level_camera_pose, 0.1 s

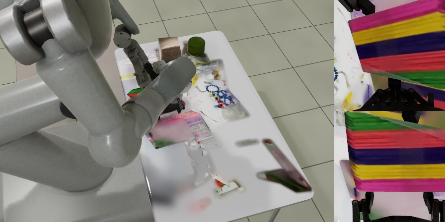R 11 1028 812, -10 96 25, 93 0 37, 69. L -14 1034 915, 51 82 -27, -86 46 -23, 0. Camera 1101, 0 78 62, 100 0 0
R503757453490596525593500537069 L496758479551582473414546477000

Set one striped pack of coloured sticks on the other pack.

R497756462490596527594500535069 L493758483550581470414546480000
